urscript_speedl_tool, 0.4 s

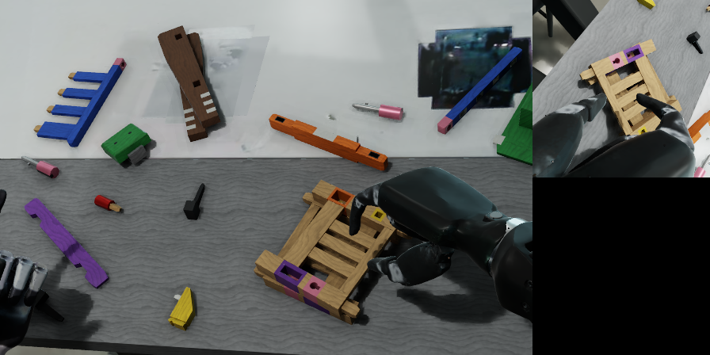R -23 625 397, -59 80 12, -38 -41 83, 30, tips 3 87 173, 5 140 185, -7 91 119, -28 92 121, -46 95 119. L -379 549 411, 51 -82 26, -25 14 96, 95, tips 13 77 165, 14 192 161, 22 103 108, 41 105 108, 58 110 105. Camera 720, -15 77 62, 98 19 0

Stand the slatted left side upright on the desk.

speedl(in_tool([-0.001, -0.015, 0.035, 0.36, -0.43, -0.39]), a=5) # right
rq_move(178) # right
set_thumb([0.000, 0.000, 0.000]) # right
set_index([0.000, 0.000, 0.000]) # right
set_middle([0.000, 0.000, 0.000]) # right
set_ring([0.000, 0.000, 0.000]) # right
set_little([0.000, 0.000, 0.000]) # right
speedl(in_tool([0.000, 0.000, 0.000, 0.00, 0.00, 0.00]), a=5) # left
rq_move(2) # left
set_thumb([0.000, 0.000, 0.000]) # left
set_index([0.000, 0.000, 0.000]) # left
set_middle([0.000, 0.000, 0.000]) # left
set_ring([0.000, 0.000, 0.000]) # left
set_little([0.000, 0.000, 0.000]) # left
